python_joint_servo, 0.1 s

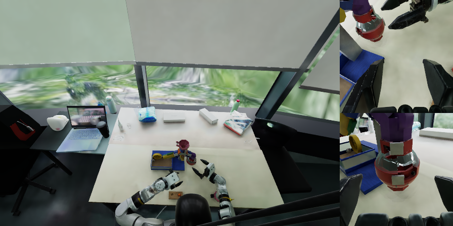R joints -36 -27 13 43 32 -14 49, 392 -92 66, 66 74 -7, 74 -67 -6, 81. L joints -32 58 -28 -36 -48 42 -9, 281 25 114, 52 -71 -47, -85 -48 -21, 43. Camera -73 66 1016, 70 4 -71, 6 -100 0
right.servo_j([-0.620, -0.472, 0.227, 0.743, 0.556, -0.242, 0.856])
right.gripper.move(0.081)
left.servo_j([-0.562, 1.005, -0.494, -0.629, -0.837, 0.737, -0.152])
left.gripper.move(0.043)

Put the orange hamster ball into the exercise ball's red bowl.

right.gripper.move(0.082)
left.servo_j([-0.641, 1.083, -0.560, -0.553, -0.771, 0.699, -0.391])
left.gripper.move(0.044)
